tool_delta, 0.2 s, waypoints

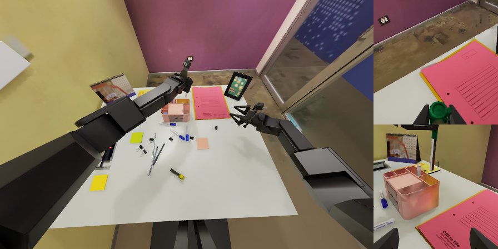R 258 462 349, -82 7 57, 57 0 82, 59. L 9 397 518, 41 44 80, 85 12 -51, 16. Base. Camera 661, 0 87 50, 100 0 0

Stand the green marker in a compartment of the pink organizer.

R500500500500500500501 L485493505502499500484 B500500500
